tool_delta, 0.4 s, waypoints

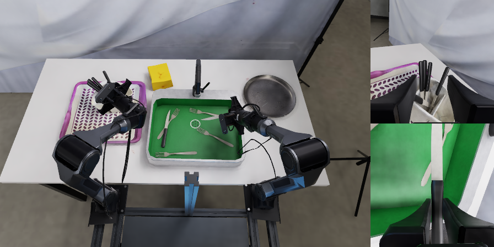R 204 876 513, -14 80 59, -24 -60 76, 16. L -314 730 543, -67 25 70, 64 -27 72, 42. Camera 974, 0 88 47, 100 0 0

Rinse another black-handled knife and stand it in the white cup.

R486558507461518484484 L500500500500500500499
